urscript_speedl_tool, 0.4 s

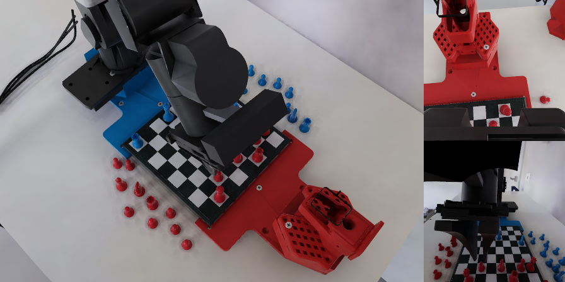R 7 502 217, 39 81 -44, -74 -1 -67, 17. Camera 560, 0 89 45, 100 0 0

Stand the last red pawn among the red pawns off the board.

speedl(in_tool([-0.023, 0.001, 0.036, 0.01, -0.08, 0.01]), a=5)
rq_move(197)
